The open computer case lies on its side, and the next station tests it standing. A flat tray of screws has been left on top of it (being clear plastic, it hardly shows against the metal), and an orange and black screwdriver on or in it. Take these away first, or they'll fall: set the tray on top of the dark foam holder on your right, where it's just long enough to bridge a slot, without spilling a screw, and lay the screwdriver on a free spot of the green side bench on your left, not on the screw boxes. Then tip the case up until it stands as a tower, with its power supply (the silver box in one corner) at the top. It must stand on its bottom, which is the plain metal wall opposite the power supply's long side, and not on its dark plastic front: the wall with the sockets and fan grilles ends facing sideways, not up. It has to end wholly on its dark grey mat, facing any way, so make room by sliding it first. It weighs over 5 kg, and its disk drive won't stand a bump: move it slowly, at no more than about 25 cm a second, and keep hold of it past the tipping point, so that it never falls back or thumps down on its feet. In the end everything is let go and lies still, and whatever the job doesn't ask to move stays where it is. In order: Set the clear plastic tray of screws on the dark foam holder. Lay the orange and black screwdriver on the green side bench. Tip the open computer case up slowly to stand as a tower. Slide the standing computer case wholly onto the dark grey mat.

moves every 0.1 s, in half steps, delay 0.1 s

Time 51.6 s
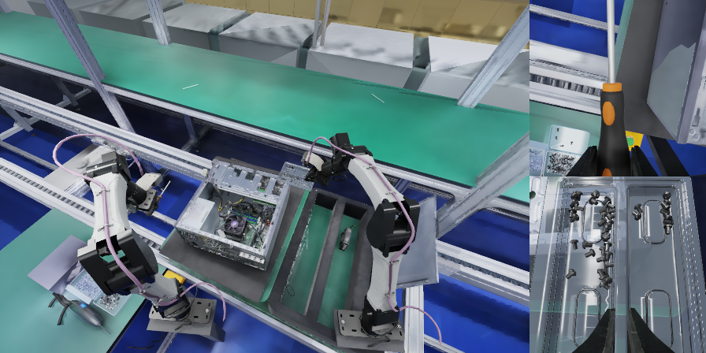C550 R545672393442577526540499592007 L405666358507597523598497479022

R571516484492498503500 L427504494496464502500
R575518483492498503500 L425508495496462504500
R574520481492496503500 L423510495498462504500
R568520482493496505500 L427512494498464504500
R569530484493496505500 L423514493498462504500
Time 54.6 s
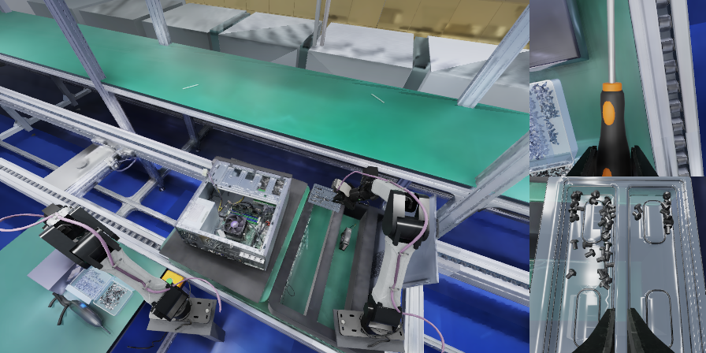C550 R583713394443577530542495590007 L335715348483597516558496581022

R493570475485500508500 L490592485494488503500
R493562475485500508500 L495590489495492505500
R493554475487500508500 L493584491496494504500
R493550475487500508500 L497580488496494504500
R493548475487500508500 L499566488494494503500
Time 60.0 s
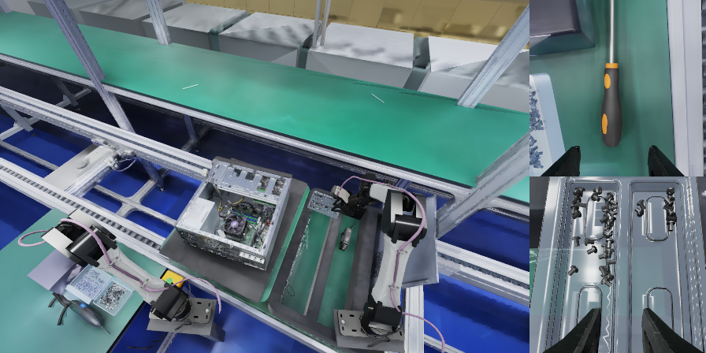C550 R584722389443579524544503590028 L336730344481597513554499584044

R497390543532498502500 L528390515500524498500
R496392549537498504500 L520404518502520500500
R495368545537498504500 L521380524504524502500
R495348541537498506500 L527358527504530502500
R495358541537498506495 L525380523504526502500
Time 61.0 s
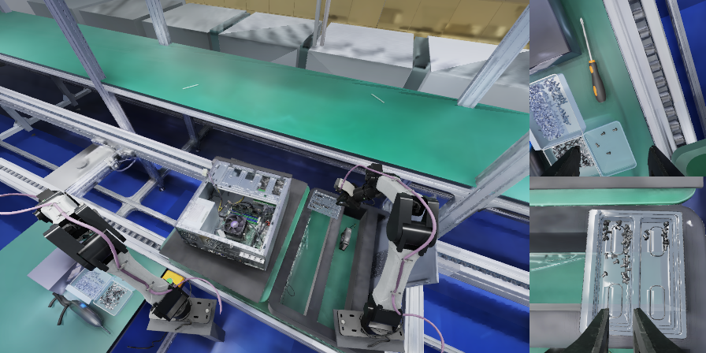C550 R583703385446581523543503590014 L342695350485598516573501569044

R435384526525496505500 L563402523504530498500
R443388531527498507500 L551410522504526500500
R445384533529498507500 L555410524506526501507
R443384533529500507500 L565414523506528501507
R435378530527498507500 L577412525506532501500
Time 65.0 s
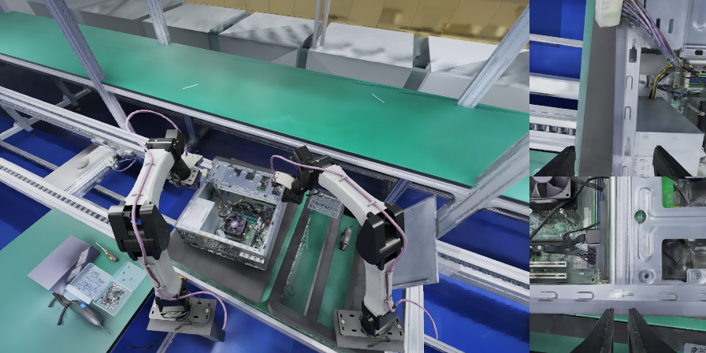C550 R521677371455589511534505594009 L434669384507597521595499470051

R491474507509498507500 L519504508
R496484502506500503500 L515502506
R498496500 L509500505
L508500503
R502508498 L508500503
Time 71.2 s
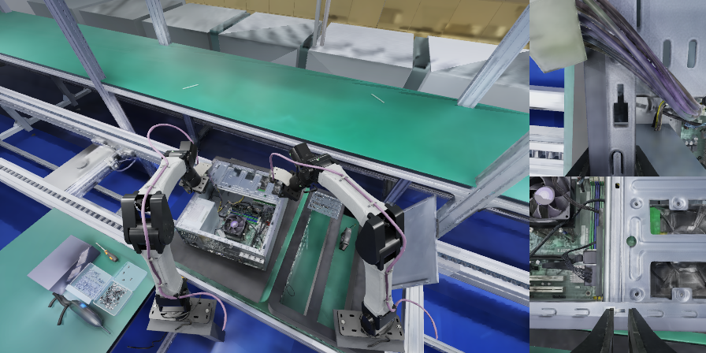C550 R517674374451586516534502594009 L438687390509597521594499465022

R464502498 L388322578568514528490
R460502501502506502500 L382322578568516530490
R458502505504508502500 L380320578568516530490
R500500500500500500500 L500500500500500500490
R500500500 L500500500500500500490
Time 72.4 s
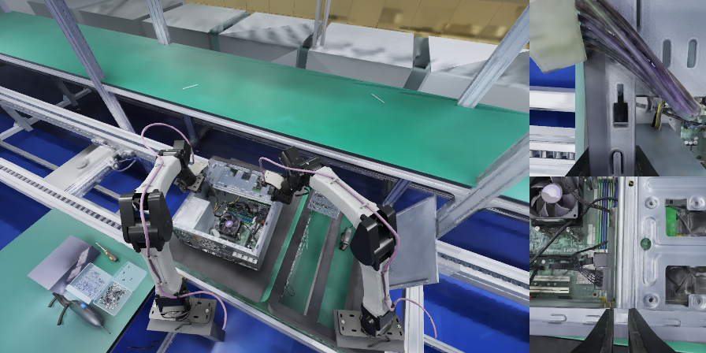C550 R510675371452587514534503594009 L433687391509597521593499464022

R507488507 L466304572576502515490
R507488507 L463280577583504519490
R505488507 L455274578585504522490
R501486508504500504500 L447270581587506524490
R497488506 L439268580588506526490
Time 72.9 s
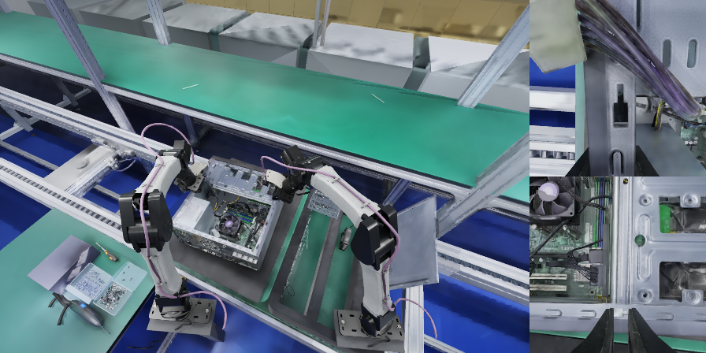C550 R512675372452587515534503594009 L433687391509597521593499464022

R493490507504502504500 L431268581588508528490
R485490506 L423266582588510528490
R477490507504504504500 L415266582588510530490
R473492507504506504500 L407266583588512530490
R466494506504506504500 L401264584588512532490
R464500506504506502500 L397264585588514532490
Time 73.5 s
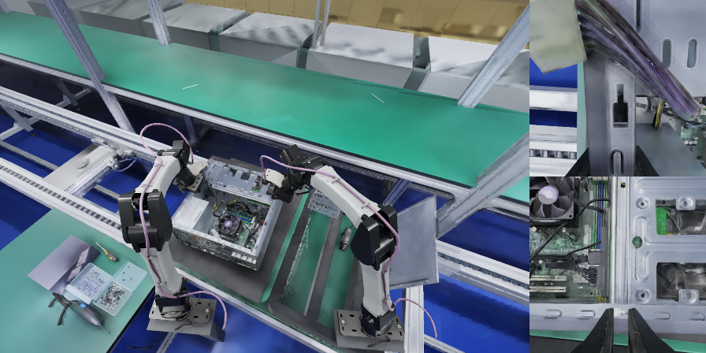C550 R511674372452586516535502594009 L433687391509597520593499464022

R465502508502506502500 L401264586589514534490
R467502510504506500500 L406262588589516534490
R467502508504508502500 L410262589589516534490
R468502506504508502500 L410262589589518534490
R466502506504508502500 L410260589591518536490
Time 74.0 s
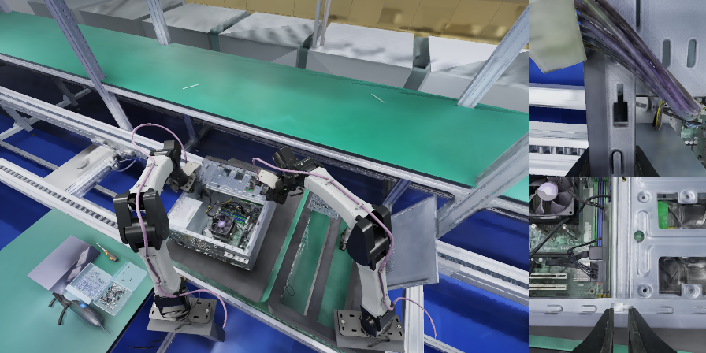C550 R505675371451586516536502593009 L426687391509598520593499464023

R467504508502508500500 L408260589591520536490
R467504508502508500500 L406258590591520538490
R500500500500500500500 L500500500500500500490
R500500500 L500500500500500500490
L508496501
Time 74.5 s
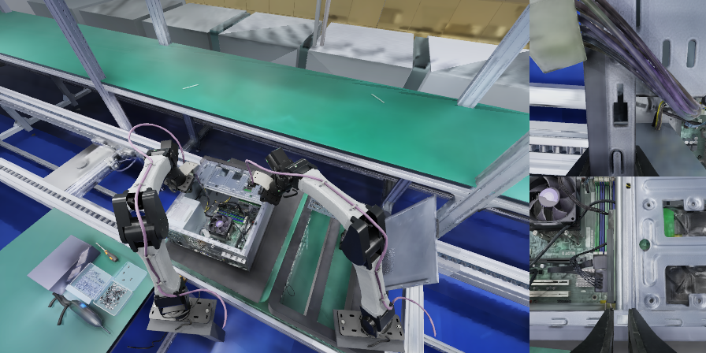C550 R500676371452586517537502593009 L424687391509597520593499464022

L502496502
R498496500 L502496502
R498496500 L502496502
R500494502 L493454523521500506490
R502494504 L483412544537500510490
R503492506 L474372557552502514490
R505494507 L466334572567504518490
R507494509 L459310577575506523490
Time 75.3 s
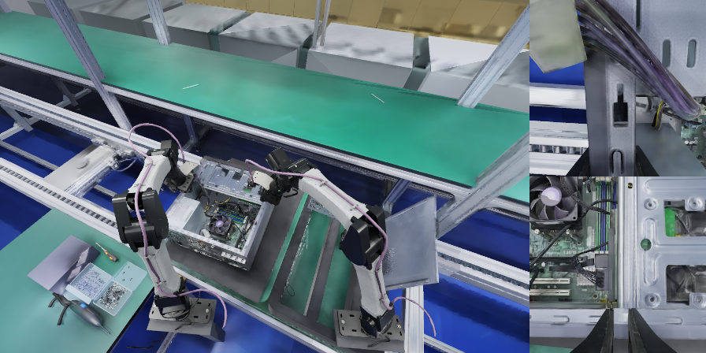C550 R500675371452586517536502593009 L424687391509598520593499464022

R509498509500500500500 L453284584584508528490
R509502507 L446278587586510530490
R505504507 L438270590589512534490
R501504508 L430268593589512536490
R497504508 L420266594591514538490
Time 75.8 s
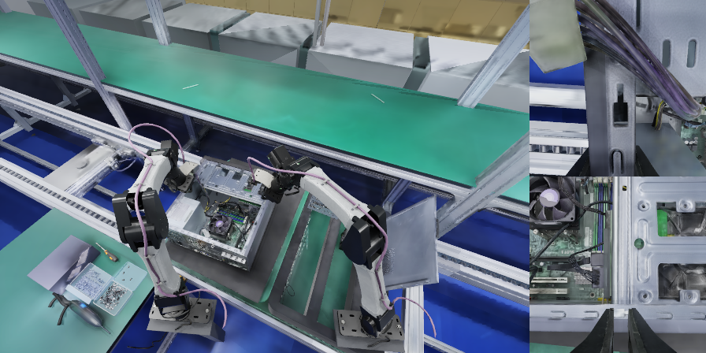C550 R501673372451586517536502593009 L424687391509598520593499464022

R493504507500502500500 L417266596591516538490
R491506507 L413266597591516538490
R486508504 L409264599591518538490
R484508504500504500500 L405264600591518540490
R484510502 L403264600591520540490
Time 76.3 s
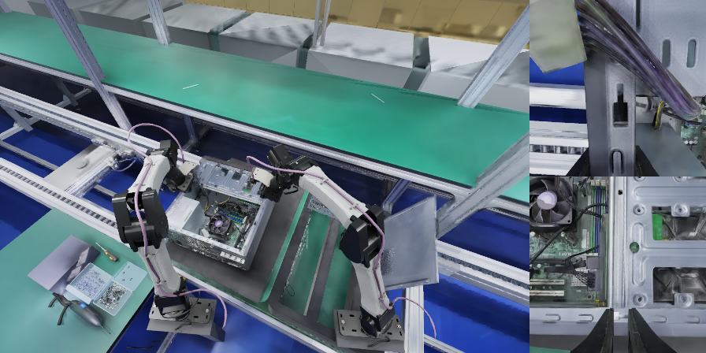C550 R500673373451585518536501593009 L423687391509598520593499463022

R480510502500506500500 L405262600591520540490
R476510503502508500500 L405262600591520540490
R476508505502508500500 L407260599591520540490
R477508509502508500500 L407260598591520540490
R477508509502508500500 L409260597591520542490
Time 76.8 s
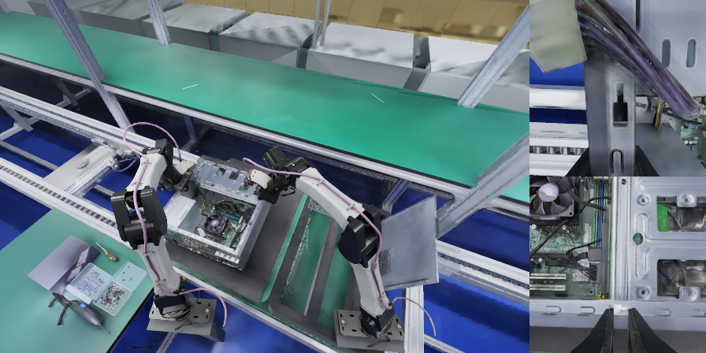C550 R498675372451586517537502593009 L419687393509597520592499461023

R477508509502508500500 L408260595591520542490
R477508507502508500500 L408258595591520542490
R477508507504508500500 L406258596591522542490
R477508509504508502500 L404258594591522542490
R481506508504508502500 L406258592591522542490
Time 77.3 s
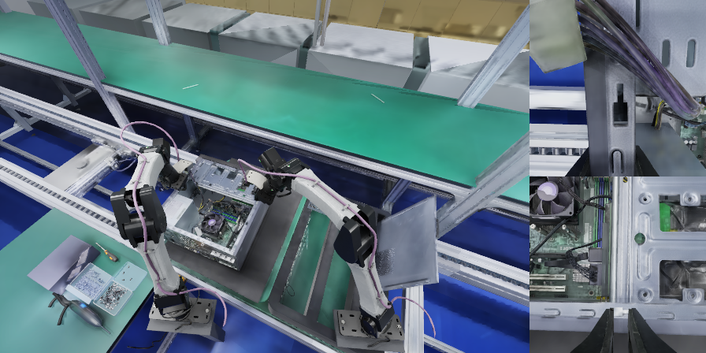C550 R494676372452586518538502592009 L417687394510597520592499460023

R483508510502508500500 L410258591591520542490
R487510510502506500500 L416258590591520542490
R489508509502506500500 L420258588591520542490
R493506507 L433286582583516535490
R493504507 L445314577574514528490
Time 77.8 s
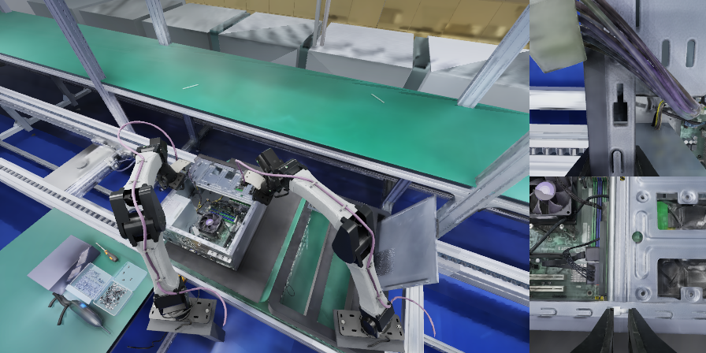C550 R493676372452586519539502592009 L415687394510597520591499459023

R493504507 L459364561557510520490
R493504505 L473414545538506512490
R495504505 L485458526521502506490
R496504504 L496500504504500500490
R498506504 L495498505
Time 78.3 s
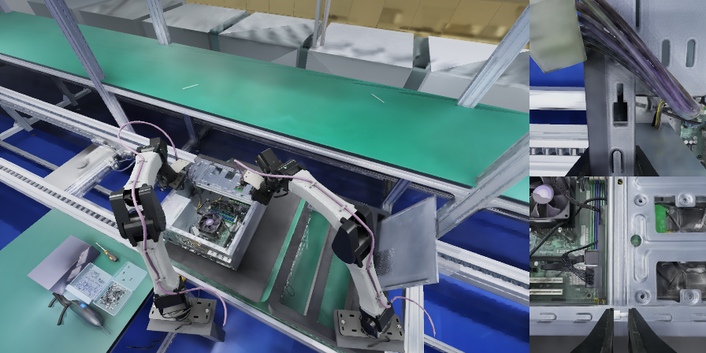C550 R492676373452585520541501591009 L415687394510597520591499459023

R500506502 L495498507
R502506500 L495496507
L495496507
L495496507
L495496507
L495496507
L495496507
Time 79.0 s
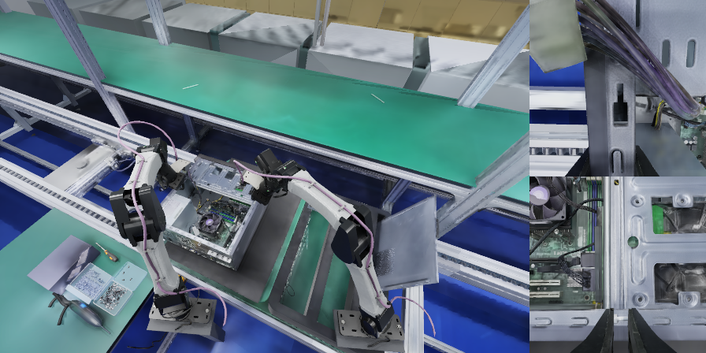C550 R492677373452585521542501591009 L415687394510597520591499459023

L495498507
L495496507
R500496498 L495496507
R500496500 L495496507
R500496500 L495496507
R510508497500498500500 L497496506
R520522496500496500500 L499494506504498500490
R518524496 L501492506
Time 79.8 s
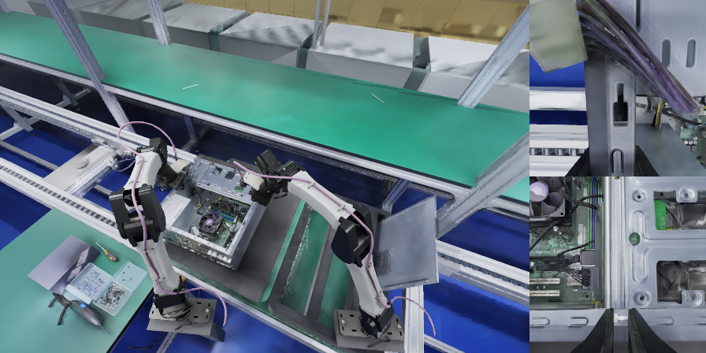C550 R492680372454586519541502591009 L415687394510597520591499459023

R508502501507494505500 L501490506506498499490
R510502501 L503488506506498499490
R512508501 L505486505506496499490
R517518494495500495500 L510454517516498498490
R525530489491500489500 L517422528528500497490
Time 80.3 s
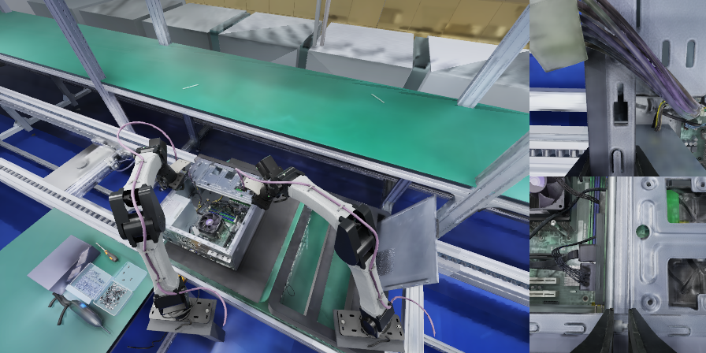C550 R492683372451585520539501592009 L415687394510597521591499460023

R538552479484502482500 L525388537540504495490
R547576470477502475500 L532352547552506496490
R556596461470502467500 L538324552562508495490
R567614452463502462500 L545296557570510494490
R576630443459504457500 L549274559578512493490
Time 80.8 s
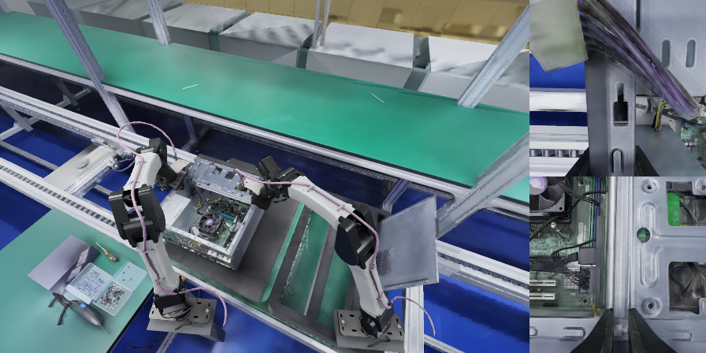C550 R491683372450584520539501592009 L415687394510597521591499460022

R583646436454504451500 L551252560586512492490
R590656429452504447500 L555238560590514492490
R598668422447504442500 L558226562594514491490
R598666422447504442500 L561216559596514491490
R600664422447504442500 L565206559598516493490
R599664420447504442500 L571198556600514494490
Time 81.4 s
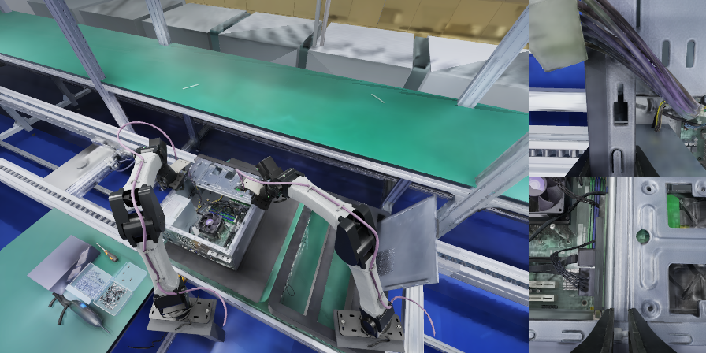C550 R491684373449584521539501592009 L415687394510597521591499460022

R601664420447504444500 L575190552600514498490
R601662420447504444500 L584178547603514502490
R601660420449504446500 L591168542605514506490
R601658420450504448500 L603158534608514508490
R597658420452502451500 L612154527608512510490
R597656420455502457500 L619158520608512510490
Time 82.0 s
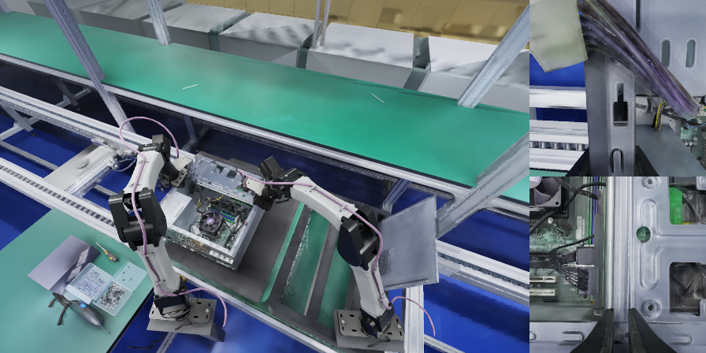C550 R494683372450584520540501592009 L418680393503597524591507460022

R595654420457502463500 L625166516606512508490
R591652421460502468500 L628178511603514504490
R588650423461500472500 L630190507601514502490
R584648424463500474500 L631204503597514501490
R582644426463500474500 L633216499593512499490
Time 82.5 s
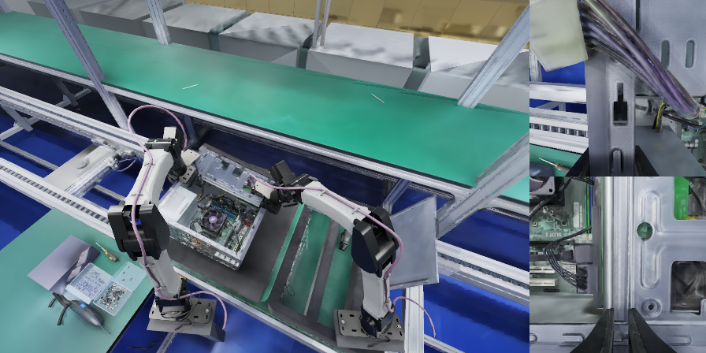C550 R500684369445581523540502592009 L426666390488594532588525461022

R578642426463500476500 L636230494588512498490
R576640429465500478500 L636246490586512496490
R574640429465500478500 L638264488582512492490
R570634431467500480500 L637282484577512491490
R567630432468500482500 L639298482573512491490
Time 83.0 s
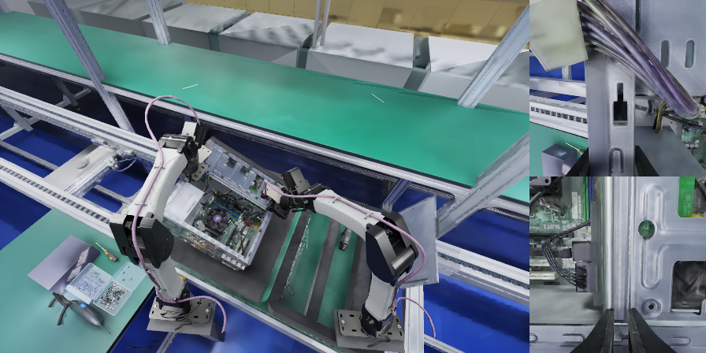C550 R506685366439575525540501592009 L436654386472588539583542463022

R563626434468500484500 L639314480569512490490
R561622436470500485500 L641330480567514488490
R557616439470500487500 L638346478565516486490
R554612441473498491500 L640362478563516485490
R550606442475498493500 L640376478561518485490
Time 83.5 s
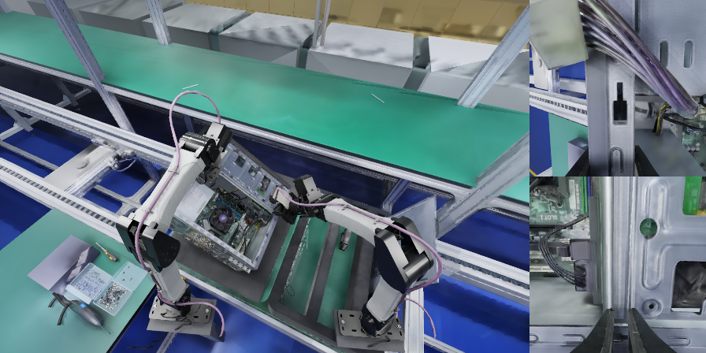C550 R512687364433568528539501592009 L448644381460578548574558467022

R548602444477498495500 L644388475559520485490
R544596447479498494500 L644402473555522486490
R540590449482498498500 L646416471551524486490
R537584453484498500500 L644428471547526486490
R533576458486498502500 L641438469545526489490
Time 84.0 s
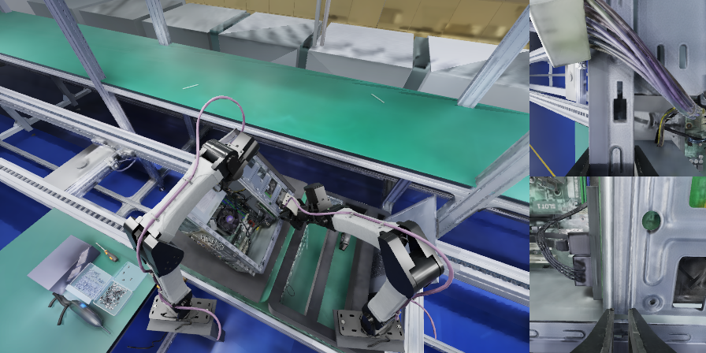C550 R518692361427562530539501592009 L461636376455564562563572472022

R528562464489496505500 L637448466541524491490
R527548473495496509500 L631458465539524493490
R526532481499498512500 L627466465538522498490
R529526487504498516500 L623476463534524498504
R531518490506498517500 L620484462528524501500
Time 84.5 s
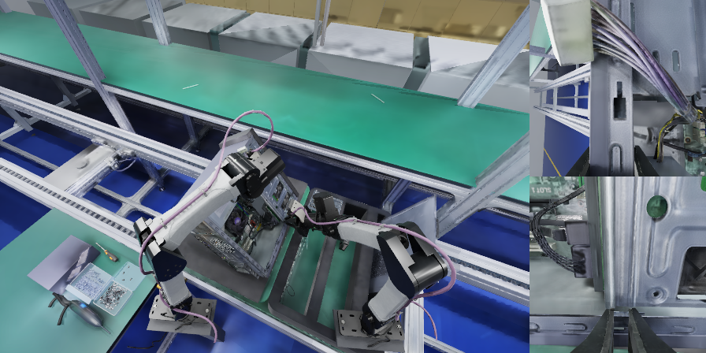C550 R523697358423555532539502592009 L475632370457549576552582476023

R532520494506498517500 L618492460525524503506
R528520499508500517500 L614500458521522506500
R541502491506500513500 L612506457519524506500
R554480484503502510500 L608514455515524506500
R565466488493510509540 L599514454513522507500
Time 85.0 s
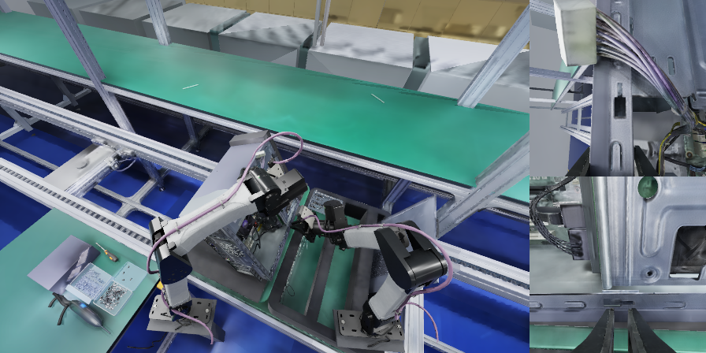C550 R530702356419549534540504591009 L487630366461536585541589481023

R564456493487518508540 L595514453513520509500
R556470495475524507540 L593514451515520508500
R551490492463528508522 L589512449513518509500
R551500492457534509513 L585514448513518509500
R552498498455536507500 L583516448513518509500
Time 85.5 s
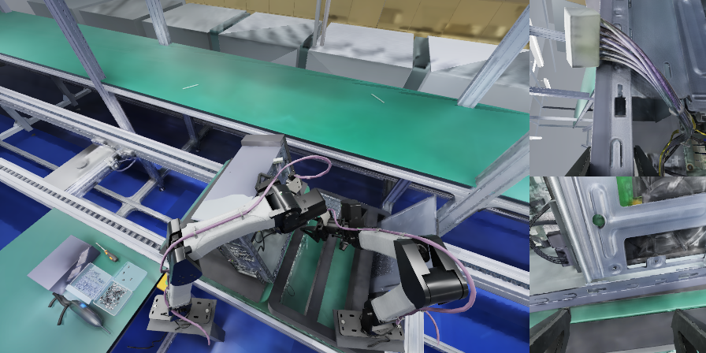C550 R543696357423549541553514583068 L502629360468522592529595487023

R555494502457540507500 L584522444513520509500
R555492506459540507500 L586526442511522509500
R558488511461542507500 L586530442509522509500
R556486514460542505500 L582536442507522511500
R556484514460542505500 L576540445506520513500
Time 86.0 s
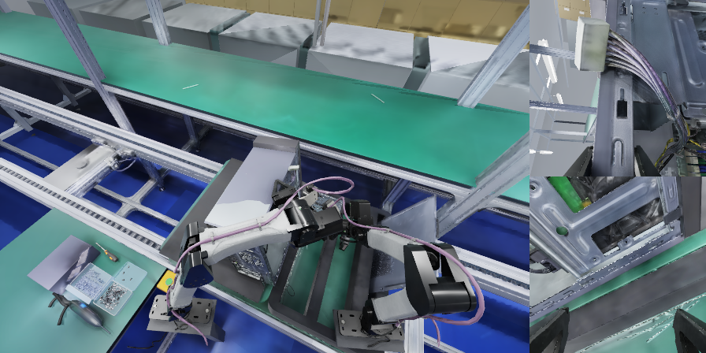C550 R552697357430556544568533565069 L513631355475515596524597492024

R558484511460542505500 L570544447504518516500
R559486507461542507500 L559538451502516516500
R559488507461542507500 L551534456502514518500
R557488505460542505500 L543528459500512516500
R555486506460540505500 L544524461500512514500
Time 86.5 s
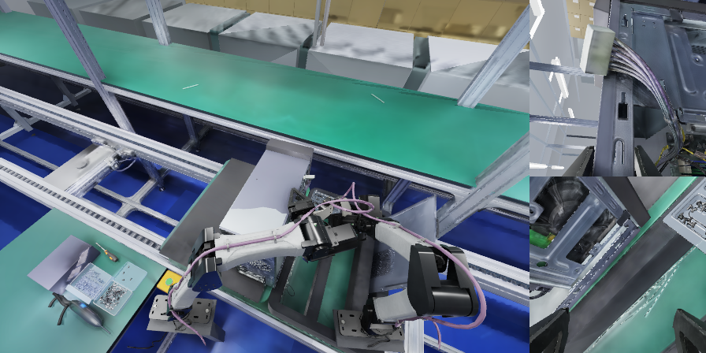C550 R564696360441566546581549533069 L525635350482507598517599496025

R557488505458542505500 L540520461499512512500
R559494503456542505500 L534512466499510510500
R558502499454542505500 L532514466499510508500
R556504497455542507500 L531512468499510508500
R556502495455542507500 L525512469498510504500
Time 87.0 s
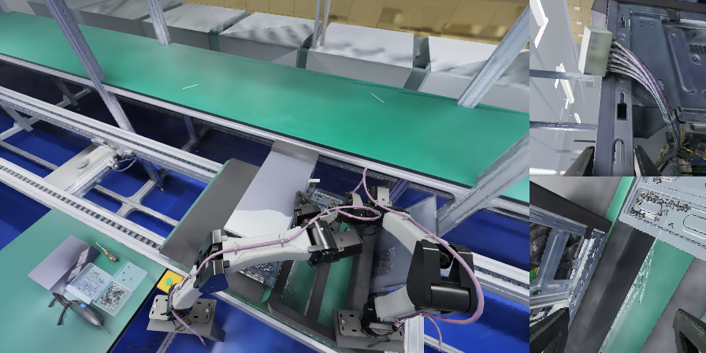C550 R573694362450574545584554505069 L528636348484506598512599496025

R556500497454542505500 L519512472498508502500
R556498497454542505500 L513512472498508502500
R556498495454542505500 L507512475498506500500
R539500489466530504500 L507512473498506500500
R523502487476518503500 L507512473498508500500
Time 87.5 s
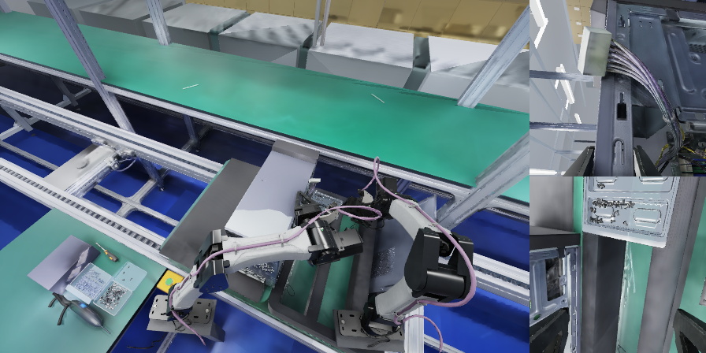C550 R585693364458583537578554468069 L529636348484506598511599496025

R508502485484510502500 L507512473498508500500
R507500491490506501500 L509512473498508500500
R508496497494504501500 L509514473496508500500
R508496499 L509514473496508500500
R506496501 L509514473496508500500
